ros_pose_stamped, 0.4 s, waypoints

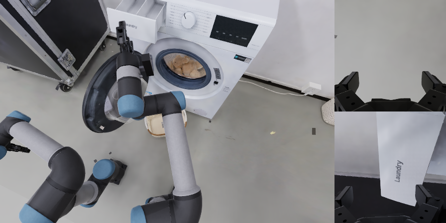R 462 178 819, 87 47 13, 14 0 -99, 84. L -76 708 308, -1 0 -100, 23 -97 0, 85. Camera 61 -133 1214, 39 15 -91, 36 -93 0
right_pose: {position: {x: 0.4621, y: 0.1778, z: 0.8195}, orientation: {x: -0.580, y: 0.318, z: -0.406, w: 0.631}}
right_gripper: {position: 0.0841}
left_pose: {position: {x: -0.0761, y: 0.7078, z: 0.3080}, orientation: {x: 0.993, y: 0.118, z: -0.004, w: 0.000}}
left_gripper: {position: 0.0850}

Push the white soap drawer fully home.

right_pose: {position: {x: 0.5123, y: 0.1772, z: 0.8190}, orientation: {x: -0.580, y: 0.319, z: -0.406, w: 0.630}}
right_gripper: {position: 0.0843}
left_pose: {position: {x: -0.0760, y: 0.7079, z: 0.3083}, orientation: {x: 0.993, y: 0.118, z: -0.004, w: 0.000}}
